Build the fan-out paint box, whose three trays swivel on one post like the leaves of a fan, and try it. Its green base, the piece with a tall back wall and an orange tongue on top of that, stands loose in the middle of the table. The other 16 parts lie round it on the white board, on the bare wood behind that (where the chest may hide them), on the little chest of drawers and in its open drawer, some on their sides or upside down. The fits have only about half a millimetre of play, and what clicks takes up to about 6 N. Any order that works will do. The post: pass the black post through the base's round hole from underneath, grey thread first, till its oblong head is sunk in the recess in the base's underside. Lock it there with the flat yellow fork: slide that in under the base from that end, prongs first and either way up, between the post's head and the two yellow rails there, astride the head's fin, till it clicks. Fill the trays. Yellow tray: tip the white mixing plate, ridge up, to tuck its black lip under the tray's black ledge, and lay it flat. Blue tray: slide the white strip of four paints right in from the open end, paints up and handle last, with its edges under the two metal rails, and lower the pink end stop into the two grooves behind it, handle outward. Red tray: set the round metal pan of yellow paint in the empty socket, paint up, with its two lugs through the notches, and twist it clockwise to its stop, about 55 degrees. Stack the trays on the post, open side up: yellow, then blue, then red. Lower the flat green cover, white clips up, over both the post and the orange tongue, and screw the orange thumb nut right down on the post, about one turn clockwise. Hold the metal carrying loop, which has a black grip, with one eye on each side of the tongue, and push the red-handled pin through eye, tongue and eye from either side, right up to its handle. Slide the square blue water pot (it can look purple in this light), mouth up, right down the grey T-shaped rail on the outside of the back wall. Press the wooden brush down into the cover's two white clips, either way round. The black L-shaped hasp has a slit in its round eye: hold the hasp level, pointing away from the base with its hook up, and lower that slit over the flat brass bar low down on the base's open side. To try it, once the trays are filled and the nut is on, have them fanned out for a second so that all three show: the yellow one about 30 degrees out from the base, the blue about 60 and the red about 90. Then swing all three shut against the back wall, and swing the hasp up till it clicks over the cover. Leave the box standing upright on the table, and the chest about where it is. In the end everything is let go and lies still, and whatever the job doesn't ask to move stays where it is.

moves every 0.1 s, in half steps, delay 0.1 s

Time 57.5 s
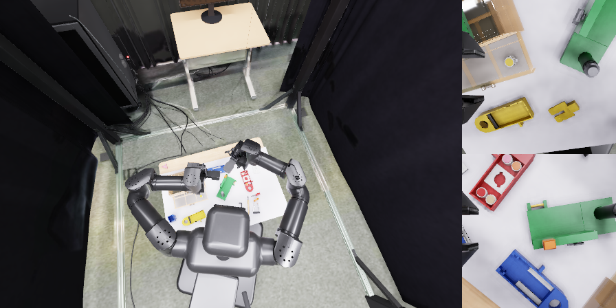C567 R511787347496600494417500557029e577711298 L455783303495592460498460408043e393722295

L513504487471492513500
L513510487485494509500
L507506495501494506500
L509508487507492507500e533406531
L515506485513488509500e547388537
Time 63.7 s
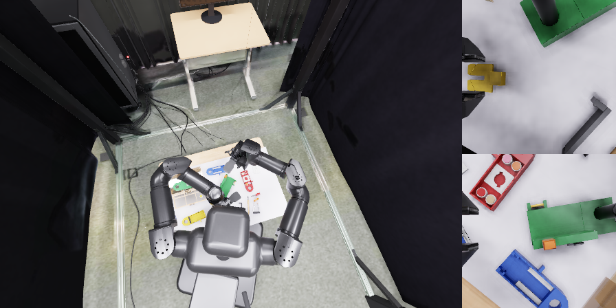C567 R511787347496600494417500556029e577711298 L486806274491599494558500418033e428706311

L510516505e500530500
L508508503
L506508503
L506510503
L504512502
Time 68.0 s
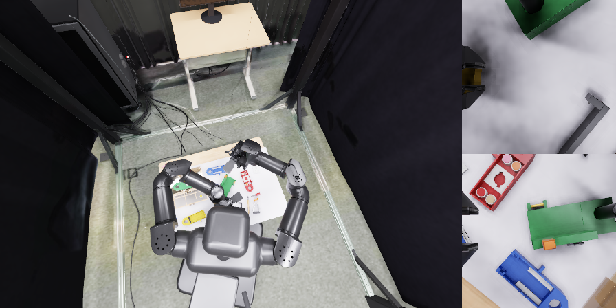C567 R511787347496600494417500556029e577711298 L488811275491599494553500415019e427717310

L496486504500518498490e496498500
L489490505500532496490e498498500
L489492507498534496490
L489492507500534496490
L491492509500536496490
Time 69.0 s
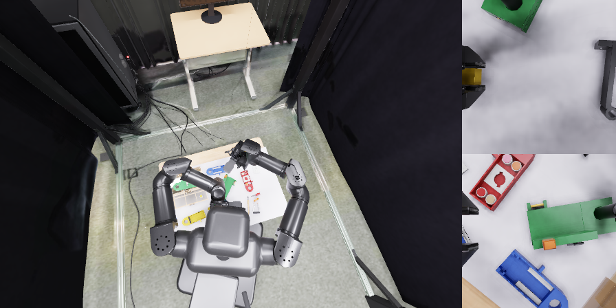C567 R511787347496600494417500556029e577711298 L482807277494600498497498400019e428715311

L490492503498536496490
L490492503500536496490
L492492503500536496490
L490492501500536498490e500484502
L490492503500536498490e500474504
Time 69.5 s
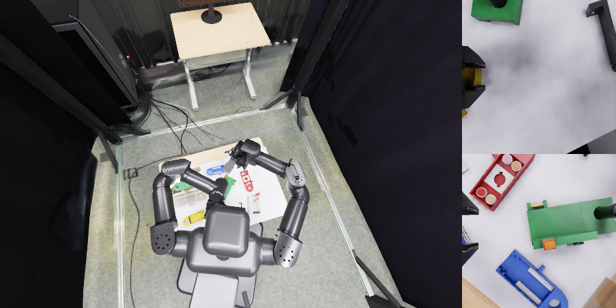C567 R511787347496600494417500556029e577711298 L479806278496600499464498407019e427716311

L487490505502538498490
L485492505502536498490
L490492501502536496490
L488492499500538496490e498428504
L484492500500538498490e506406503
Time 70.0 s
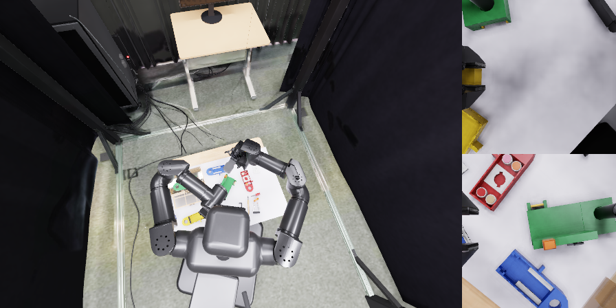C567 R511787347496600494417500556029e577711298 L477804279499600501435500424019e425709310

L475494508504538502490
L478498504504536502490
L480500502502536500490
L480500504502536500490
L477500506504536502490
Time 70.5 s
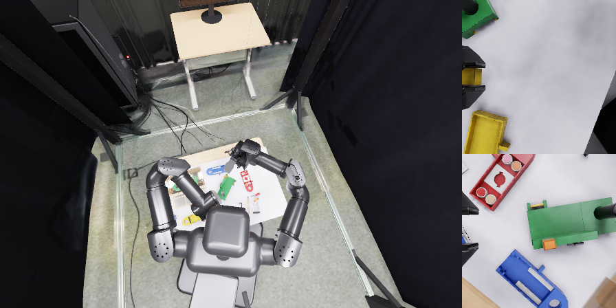C567 R511787347496600494417500556029e577711298 L473803281501600504414503450019e427691309

L478500504502536502490
L480498504502536502490
L477498506504536502490e505464488
L480500504504536502490e501472490
L480502500502532502490
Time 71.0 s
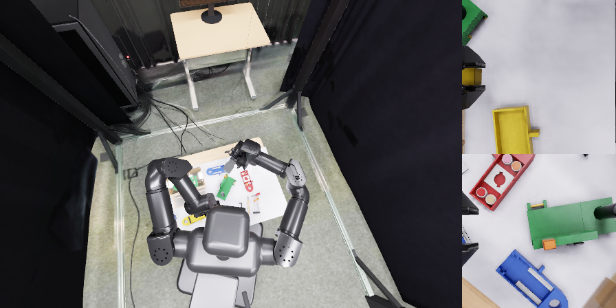C567 R511787347496600494417500556029e577711298 L470803282502600506402504482019e431679307

L486500501500518502490
L488498503502518502490
L491500505502524500490e490492495
L488500503502522502490e478500498
L488500501500518502490
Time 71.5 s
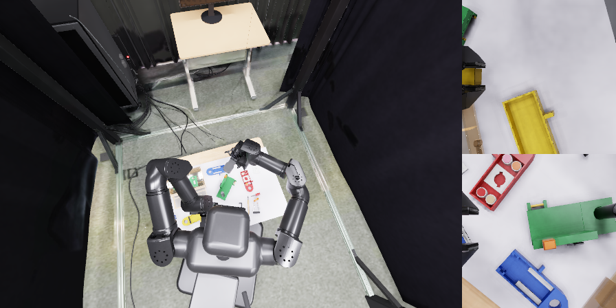C567 R511787347496600494417500556029e577711298 L467803283502600508400502503019e432674305

L490500499500520500490
L491500505502518500490e484498496
L490500503502516502490e470508501
L492502499500512500490
L494500499500512500490
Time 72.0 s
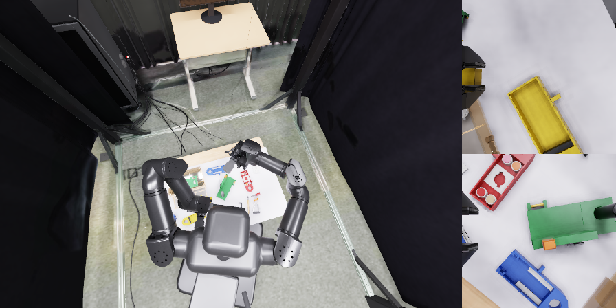C567 R511787347496600494417500556029e577711298 L465803283503600508402502519019e428674304

L494500503502514500490
L494500503502514500490e468510499
L494500501502512502490e454516502
L496502500500508500490
L496500500500510500490
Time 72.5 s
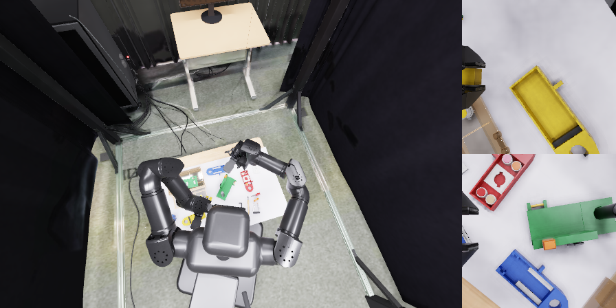C567 R511787347496600494417500556029e577711298 L464803283504600509405501530019e424675304

L494500501500510500490e476506498
L496500504502512500490e468510497
L496500502500512500490
L494500499500512502490
L496500504502510502490e480506498
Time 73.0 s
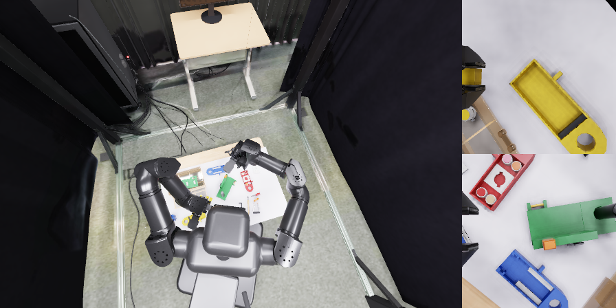C567 R511787347496600494417500556029e577711298 L463803284504599509408500540019e421675303

Le476510498
hold
hold
hold
hold
R487498473489498505518
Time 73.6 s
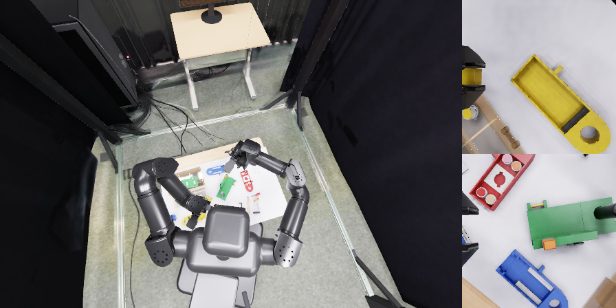C567 R511787347496600494417500556029e577712298 L463803284504599510409500542019e419676303

R473498443479494510518
R475500447479494510513
R477500448481496510500
R472498439479494512500
R475500445481494510500
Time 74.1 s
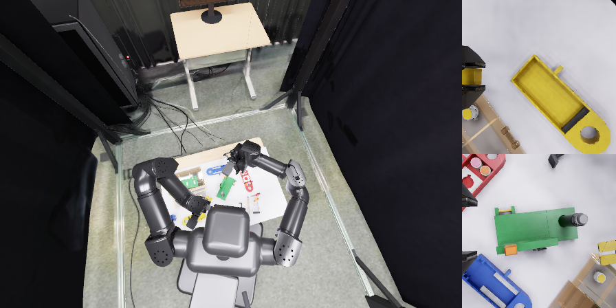C567 R504787333487596475415502552047e578715297 L463803284504599510409500542019e419676303

R477502448481494510500
R472504439477494512500
R475504445481494510500
R475514447481494510500
R473520443479494512500
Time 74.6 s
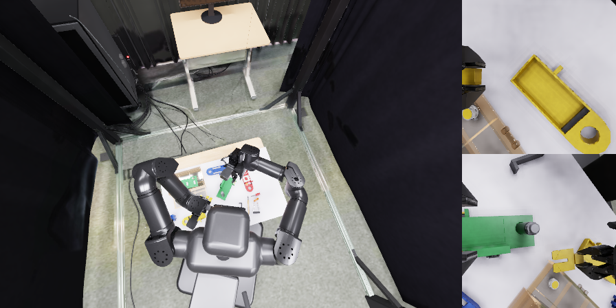C567 R498788320480589459412502547047e577720296 L463803284504599510409500542019e419676303

R475524445481496510500
R487514469489498507500
R488512475491498505500e497526494
R486514475489498507500
R487518473489498507500
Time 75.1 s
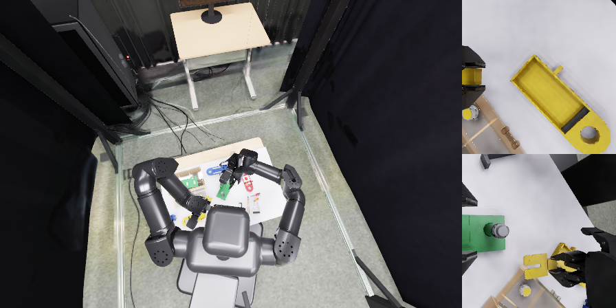C567 R493792310475582448410501544047e576726295 L463803284504599510409500542019e419676303

R490514479491498505500
R492510483494498503500
R493508487
R495508487496500502500
R495508487496500504500
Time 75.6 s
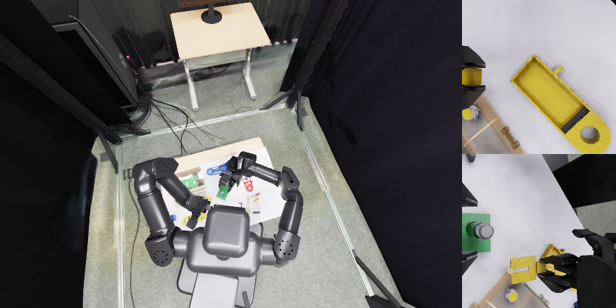C567 R491795306474578444410501543047e575730294 L463803284504599510409500542019e419676303

R495508485494500503500
R495508487
R499504494
hold
hold
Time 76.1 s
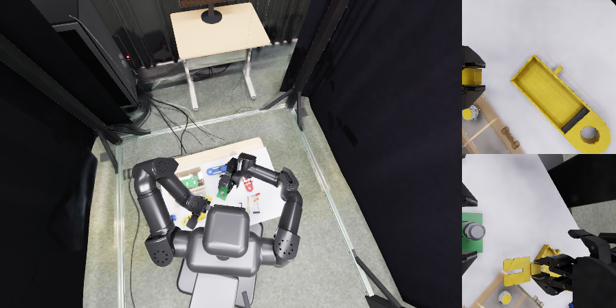C567 R490796304473576442410500543047e575731294 L463803284504599510409500542019e419676303

hold
R497508492500498500491
R493512485500498500491
R492512481500498500493
R493510485
R497508492
R500510496
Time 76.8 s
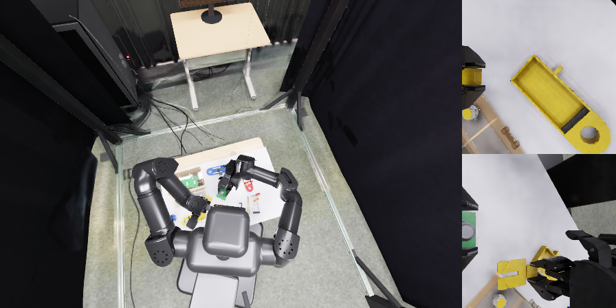C567 R489798301473576441409500542039e574732294 L463803284504599510409500542019e419676303

R500514498
R500516500
R500514500
R500508500
hold
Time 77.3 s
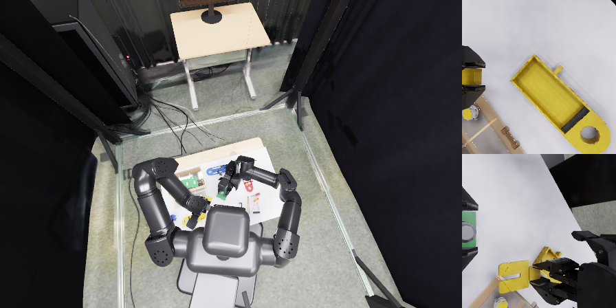C567 R489800301473576441409500542039e574733293 L463803284504599510409500542019e419676303

hold
hold
R500502500500500500461
R500500500500500500461
R500500500500500500474
R500500500500500500480
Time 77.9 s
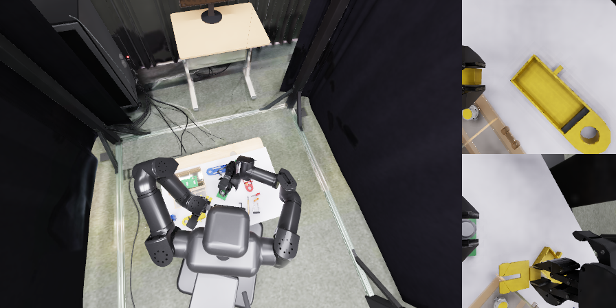C567 R489801301473576441409500542021e574734293 L463803284504599510409500542019e419676303

R500500500500500500480
R500500500500500500480
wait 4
L506490499
L513480495502500498490
L518476496e483498492
L512484497e480504496
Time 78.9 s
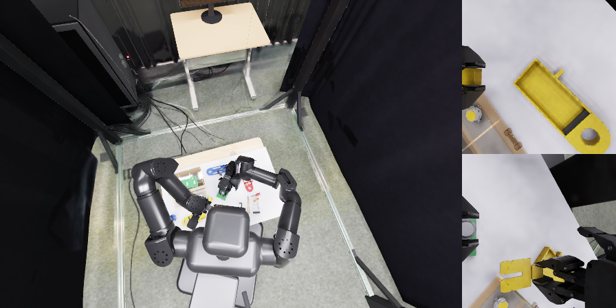C567 R489801301473576441409500542021e574734293 L465800284504599511409499542019e419676303

L514502497502500498490
L517514494
L521520490502500498490
L523520494504500496490e510544519
L521520494e504548517
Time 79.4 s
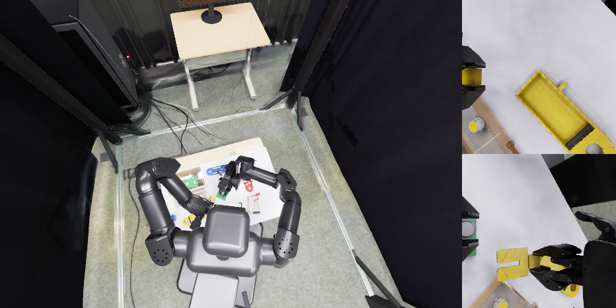C567 R489801301473576441409500542021e574734293 L469803283506599514410500543019e420681305

L521518494502500498490
L520516496
L513512495
L510512497502500500490e495532506
L512512499e493538507
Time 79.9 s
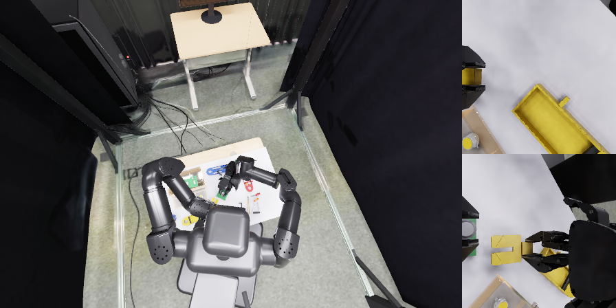C567 R489801301473576441409500542021e574734293 L473806282507599516410499543019e422690308

L513514495500498498490
L512512499
L508512497502500498490
L508510499
L504510496e494526501
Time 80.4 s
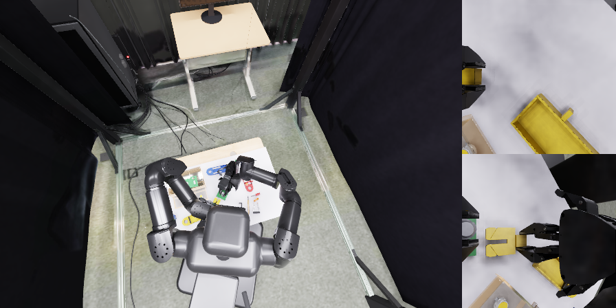C567 R489801301473576441409500542021e574734293 L476809281509598516409501542019e422696310

L506508499e488528501
L508508499
L506506499
L504506498502500500490
L504506498
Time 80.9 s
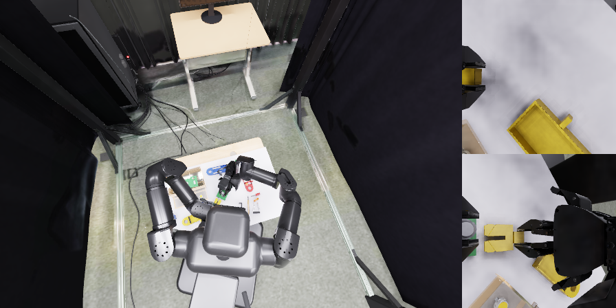C567 R489801301473576441409500542021e574734293 L477811281508598517409500542019e422700310

L504506498e492518499
L502504500e488518499
L504504498
L504504500
L504504500
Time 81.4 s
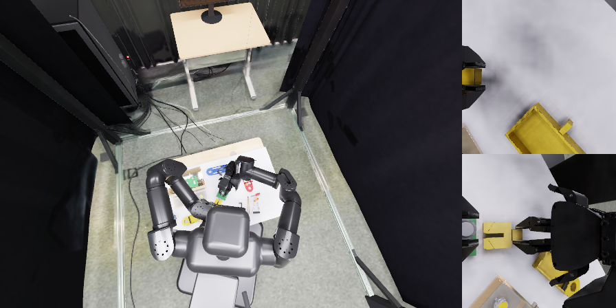C567 R489801301473576441409500542021e574734293 L478812281508598517409500542019e421703310

L504504500502500500490
L504504498
L502504498e492516499
L502504498e488516497
L504504498
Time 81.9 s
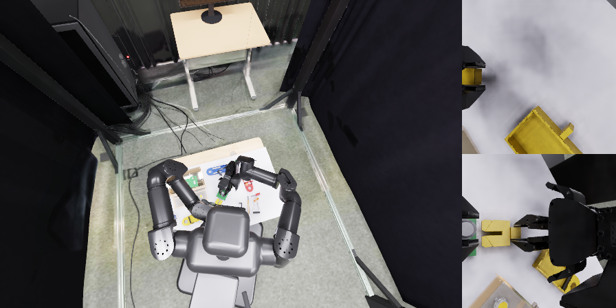C567 R489801301473576441409500542021e574734293 L479813280508598518409500542019e421705310

L504504500
hold
hold
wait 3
L502502498502500498507
L504502498
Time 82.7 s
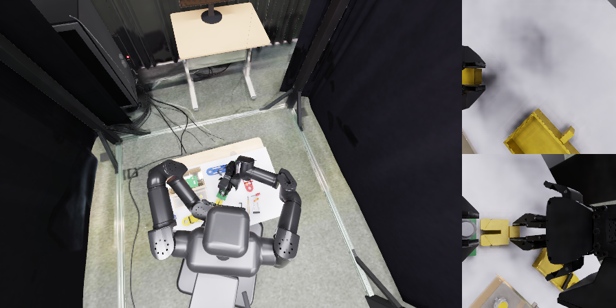C567 R489801301473576441409500542021e574734293 L480814281509598519409500542019e421707310

L500504496
L500504498
L502504500
L502504502500502500500
L502502502e492510497
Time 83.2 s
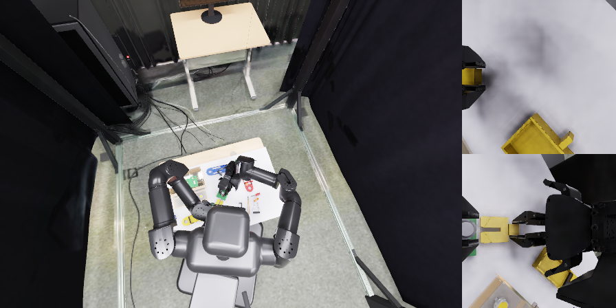C567 R489801301473576441409500542021e574734293 L480815280509598519410500543020e422708310

L502504502e490512497
L502504500
L500504502
L500504502
L500504502
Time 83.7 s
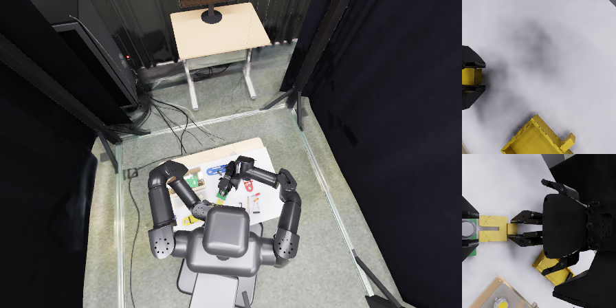C567 R489801301473576441409500542021e574734293 L481816280509598519410500543020e421710310

hold
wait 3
L498498500500500500504
L498496500
hold
hold
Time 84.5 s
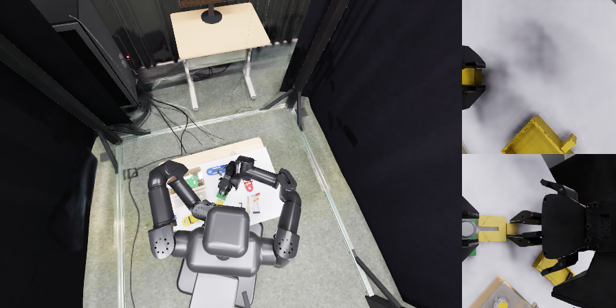C567 R489801301473576441409500542021e574734293 L481816280509598519410500543020e421710310

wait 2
L502498502
L502500504
L505498509
L505498509
L505498509
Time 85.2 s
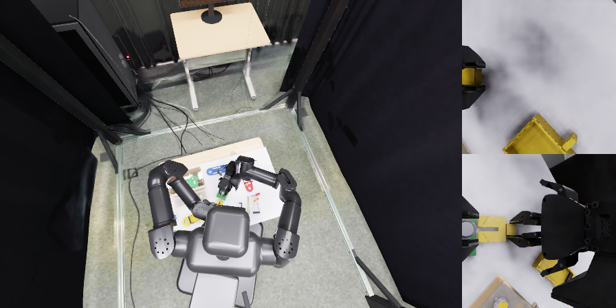C567 R489801301473576441409500542021e574734293 L481815281509598519410500543020e421709310

L503500506
L503500506
L503500506
L503500508
L503498506
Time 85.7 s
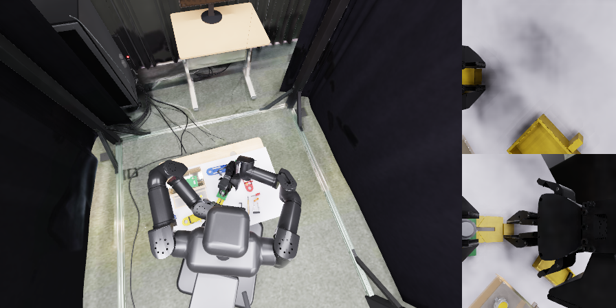C567 R489801301473576441409500542021e574734293 L481816282509598518410500543020e421709310

L503498506
L503500506
L505500507
L503498506
L503498506e492504497
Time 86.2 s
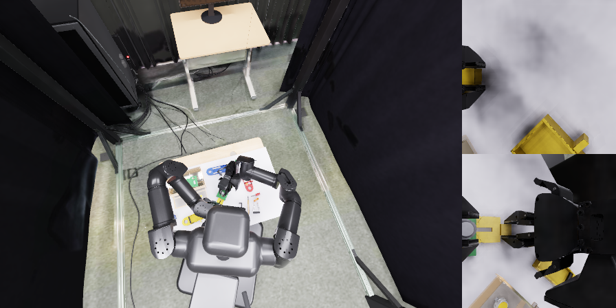C567 R489801301473576441409500542021e574734293 L482815283509598519410500543020e421708310

L503500506
L504500504
L504500502
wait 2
R500498500
R500494500
R500494500
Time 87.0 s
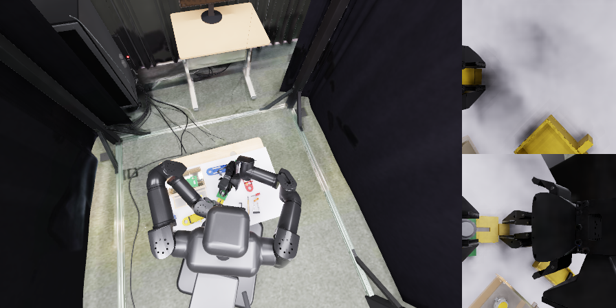C567 R489801301473576441409500542021e574734293 L482815284509598519410500543020e420709310

R500496500
hold
R500496502
R500496502
R500496502
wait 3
L501498506
L503498512
L504500517
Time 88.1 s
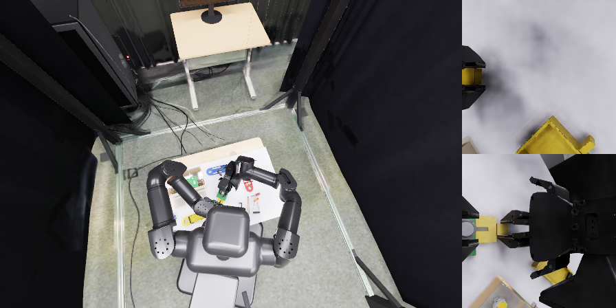C567 R489800301473576441409500542021e574733293 L483815285509598519410500543020e420708310

L504500517
L506500517
L506500517
L505500515
L503500512
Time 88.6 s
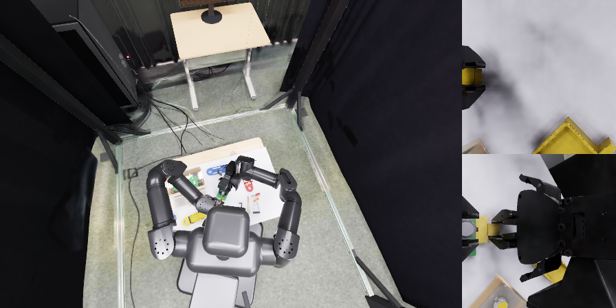C567 R489800301473576441409500542021e574733293 L484815288510598519410501543020e421707310

L503500512
L505500515
L503500512
L503500512
L503500510
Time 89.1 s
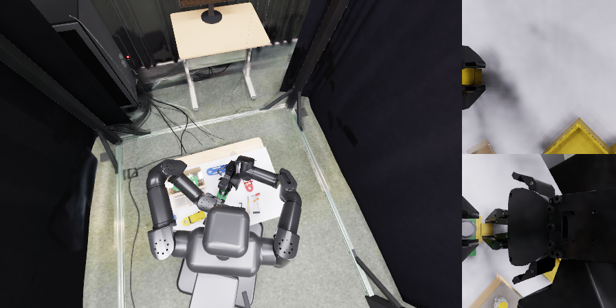C567 R489800301473577441409500542021e574733293 L485815291510598518410501543020e421706310

L503500512
L503500510
L501500510
L501500508
L501500508
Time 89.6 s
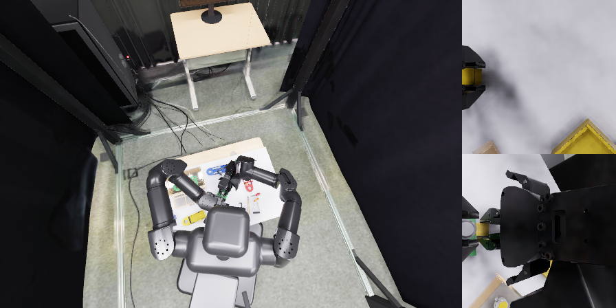C567 R489800301473577441409500542021e574733293 L486815292510598519410501543020e421705310

L501500506
L501500508
L501500508
L503500510
L503498512
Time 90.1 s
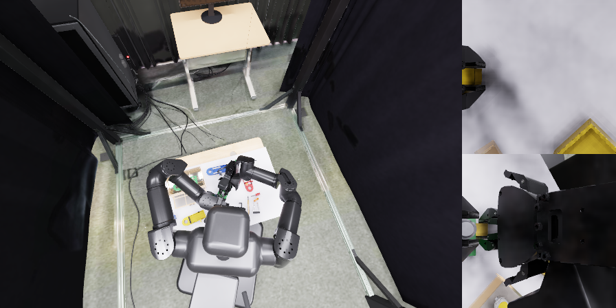C567 R489800301473577442409500542021e574733293 L486815293509598518410500544019e422705310

L503498512
L505498515
L505498515
L504498517
L505498515
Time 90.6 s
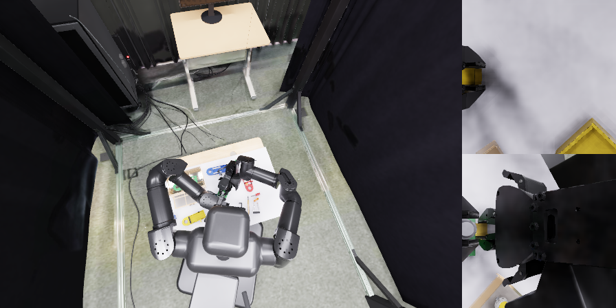C567 R489800301473577442409500542021e574733293 L486815293509598517410500544019e422705310

L505498515
L505498513
L503498512
L503498512
L503498512
L503498512
L503498512
L503498510
L503496510
L503496512
L503498512
L503498510e492506499
L503498510
L505498513
L505498515
